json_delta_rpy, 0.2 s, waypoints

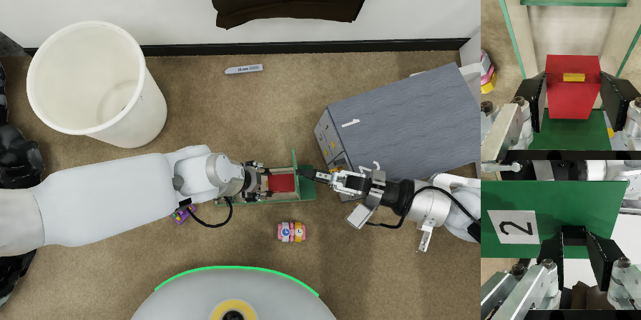R 402 -76 241, 25 96 -14, -1 14 99, 22. L 399 -14 62, 5 -46 -89, 100 9 0, 46. Camera 306 1 860, 19 8 -98, 3 -100 -7

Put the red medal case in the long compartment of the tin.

{"right": {"position": {"x": -0.2, "y": 0.0, "z": 0.1}, "rotation": {"roll": -0.1, "pitch": 0.0, "yaw": 0.0}, "grip": 0.09}, "left": {"position": {"x": -0.4, "y": -1.8, "z": -25.8}, "rotation": {"roll": 0.4, "pitch": 0.1, "yaw": 0.2}, "grip": 0.34}}
